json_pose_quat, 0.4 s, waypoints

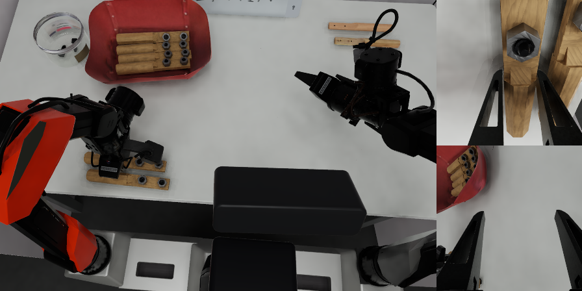R 351 -134 158, 66 54 -52, 2 -71 -71, 60. L 203 275 20, -2 1 -100, -99 10 3, 27. Camera -41 48 800, 35 0 -94, 4 -100 1
{"right": {"position": [0.351, -0.134, 0.158], "rotation": [0.360, -0.863, 0.127, -0.330], "gripper": 0.060}, "left": {"position": [0.203, 0.275, 0.020], "rotation": [0.005, 0.670, -0.742, -0.013], "gripper": 0.027}}

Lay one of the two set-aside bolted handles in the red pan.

{"right": {"rotation": [0.360, -0.863, 0.128, -0.330]}, "left": {"position": [0.238, 0.269, 0.122], "rotation": [-0.024, 0.690, -0.723, 0.014], "gripper": 0.000}}
